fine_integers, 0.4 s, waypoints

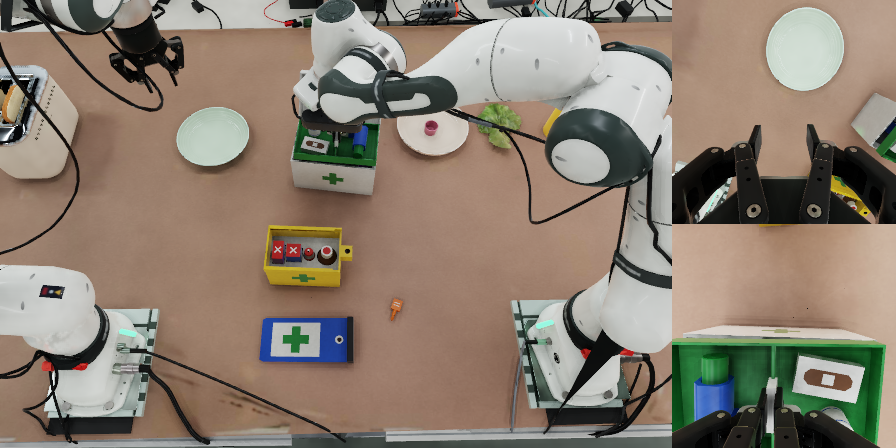R 440 -10 172, -1 -1 -100, 13 99 -1, 9. L 468 356 329, 0 0 -100, 33 -94 0, 49. Camera -231 7 1070, 44 -1 -90, -3 -100 0
43979,-984,17163,-2043,-31226,101,901,46785,35561,32915,30940,5264,37,4944

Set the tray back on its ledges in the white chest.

44362,-769,16721,-2457,-31307,44,0,46792,35553,32918,30935,5258,39,4961
